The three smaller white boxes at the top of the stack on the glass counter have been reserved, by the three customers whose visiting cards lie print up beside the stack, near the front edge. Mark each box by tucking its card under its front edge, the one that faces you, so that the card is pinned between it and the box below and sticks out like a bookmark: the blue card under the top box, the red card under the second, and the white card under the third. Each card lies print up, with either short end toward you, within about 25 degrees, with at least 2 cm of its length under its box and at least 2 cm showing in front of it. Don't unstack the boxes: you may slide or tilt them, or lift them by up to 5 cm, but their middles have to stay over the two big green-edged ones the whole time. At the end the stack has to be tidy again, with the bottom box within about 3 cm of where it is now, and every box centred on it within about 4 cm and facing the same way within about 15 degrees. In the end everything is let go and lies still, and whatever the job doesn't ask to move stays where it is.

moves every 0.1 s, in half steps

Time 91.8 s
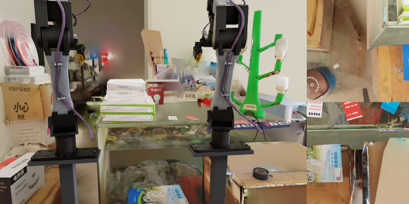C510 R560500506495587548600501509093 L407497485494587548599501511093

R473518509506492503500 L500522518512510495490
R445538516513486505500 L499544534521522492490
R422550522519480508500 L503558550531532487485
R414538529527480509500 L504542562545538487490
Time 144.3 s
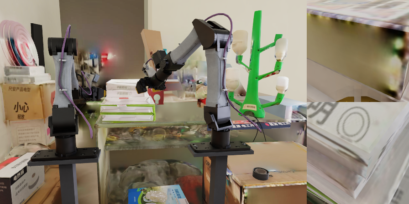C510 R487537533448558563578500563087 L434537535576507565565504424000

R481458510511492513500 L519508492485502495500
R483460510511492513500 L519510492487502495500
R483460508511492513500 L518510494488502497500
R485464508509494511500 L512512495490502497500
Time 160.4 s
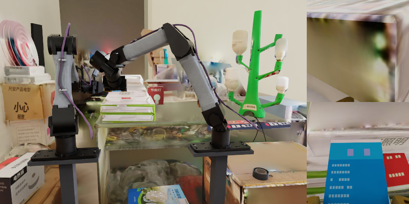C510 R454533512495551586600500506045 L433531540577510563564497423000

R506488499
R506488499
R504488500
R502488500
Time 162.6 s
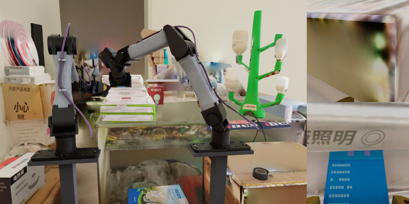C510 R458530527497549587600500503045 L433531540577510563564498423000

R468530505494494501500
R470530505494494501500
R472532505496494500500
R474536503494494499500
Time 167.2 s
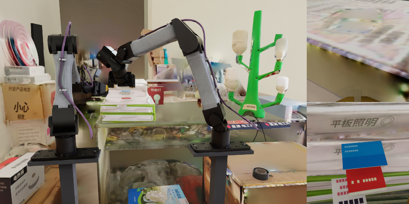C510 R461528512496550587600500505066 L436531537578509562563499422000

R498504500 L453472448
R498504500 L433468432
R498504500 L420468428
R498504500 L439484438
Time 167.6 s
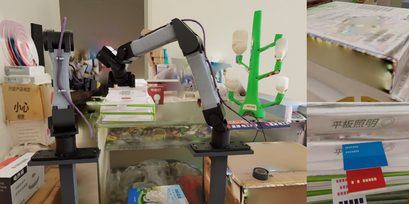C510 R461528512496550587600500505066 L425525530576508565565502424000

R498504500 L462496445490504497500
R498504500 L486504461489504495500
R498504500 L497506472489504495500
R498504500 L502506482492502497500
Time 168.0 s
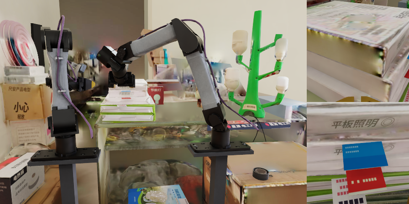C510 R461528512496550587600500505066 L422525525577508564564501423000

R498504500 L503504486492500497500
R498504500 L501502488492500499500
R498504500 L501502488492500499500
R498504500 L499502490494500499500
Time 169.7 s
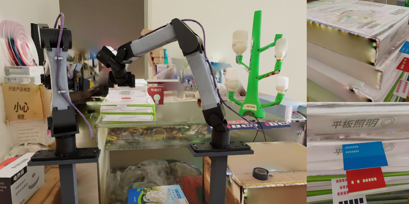C510 R461528512496550587600500505066 L418524521576509564564498423058

L493496493500502500507
L498496498
L500496500
L500494502
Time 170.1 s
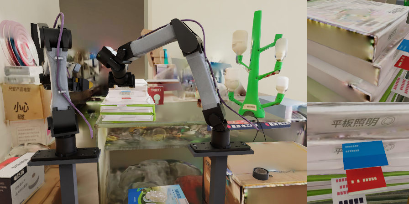C510 R461529512496550587600500505066 L417525519576510564564498423066

L500494502
L500494502
L500494504
L498492504
L498492504
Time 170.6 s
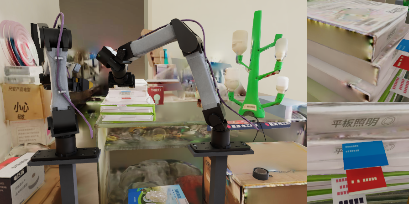C510 R461529512496550587600500505066 L417525519577510563564497423066

L498494504
L498494504
L498496502
hold
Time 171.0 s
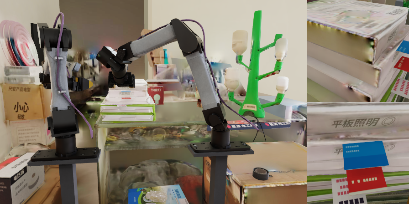C510 R461529512496550587600500505066 L417524520577509563564498423066

hold
hold
hold
hold
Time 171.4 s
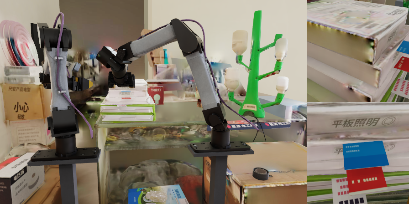C510 R461529512496550587600500505066 L417524520577509563564498423066

hold
hold
hold
hold
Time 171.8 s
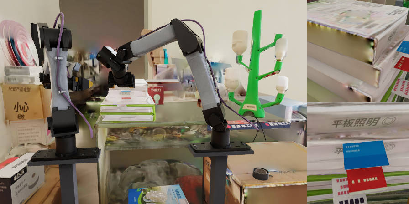C510 R461529512496550587600500505066 L417524520577509563564498423066

hold
hold
hold
hold
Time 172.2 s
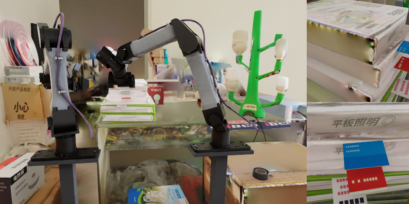C510 R461529512496550587600500505066 L417524520577509563564498423066

done
